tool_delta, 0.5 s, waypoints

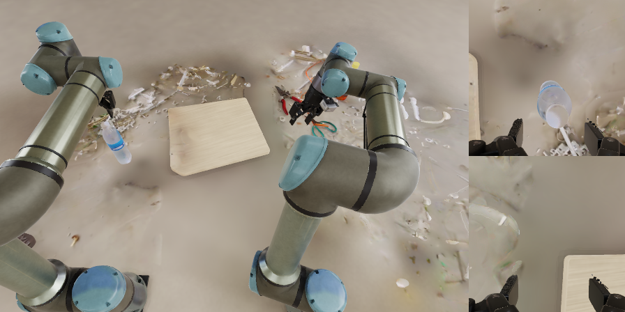R 273 784 692, -26 96 -9, -90 -27 -33, 72. L -462 710 649, 1 100 -1, -99 1 -12, 65. Camera 1004, 2 83 56, 100 -2 0

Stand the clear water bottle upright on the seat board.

R500500499500500500499 L501507517499500500499
